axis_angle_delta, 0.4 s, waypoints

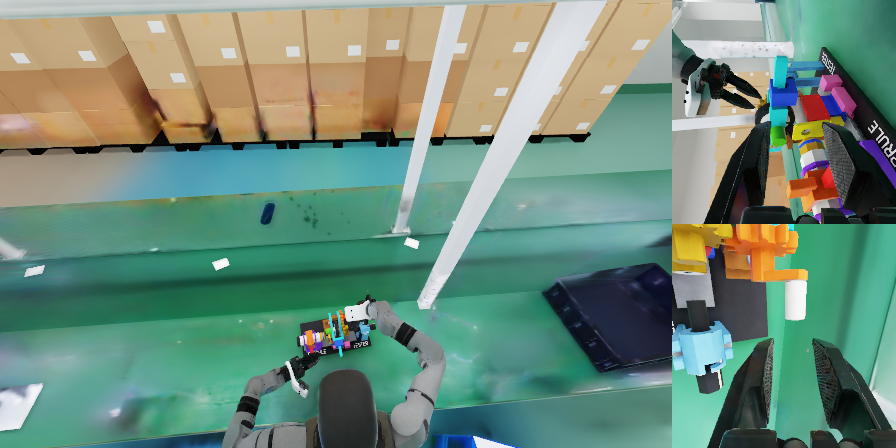R 390 -83 148, 46 31 -83, 86 9 51, 26. L 238 78 109, 41 -89 -18, -7 16 -98, 36. Camera -47 25 1129, 66 -4 -75, -7 -100 -1

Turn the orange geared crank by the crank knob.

right position: -2.1 -2.3 0.2; rotation: 0.93 0.06 -0.37 14.9; gripper: 2.7
left position: 0.0 0.0 0.0; gripper: 3.6
